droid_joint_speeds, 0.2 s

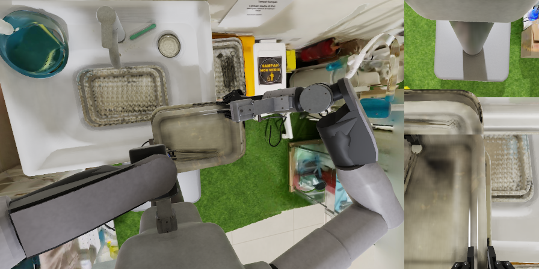R joints 73 69 -78 -101 35 20 72, 367 -171 145, -8 58 -81, 100 8 -4, 16. L joints -122 21 122 -117 -27 -8 -61, 242 18 143, -14 -4 -99, -7 100 -3, 19. Camera 397 20 738, -17 -21 -96, -4 -97 22

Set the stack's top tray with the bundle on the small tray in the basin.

[0.12, 0.00, -0.15, 0.01, 0.05, -0.03, -0.04, 1.00, -0.11, -0.05, 0.10, 0.00, -0.07, -0.05, 0.08, 1.00]
